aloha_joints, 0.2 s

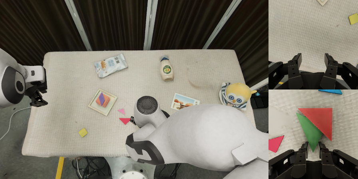R joints 20 11 8 -156 -7 167 5, 344 -57 20, 0 0 -100, -28 -96 0, 21. L joints 28 -5 -10 -143 -2 139 47, 437 395 169, 0 0 -100, -95 -30 0, 51. Camera 173 -24 850, 41 2 -91, 2 -100 -1
[0.487, -0.079, -0.169, -2.502, -0.027, 2.425, 0.823, 0.60, 0.347, 0.196, 0.139, -2.724, -0.121, 2.917, 0.092, 0.25]

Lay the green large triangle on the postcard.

[0.487, -0.079, -0.169, -2.502, -0.027, 2.425, 0.823, 0.60, 0.372, 0.198, 0.151, -2.715, -0.125, 2.908, 0.132, 0.00]
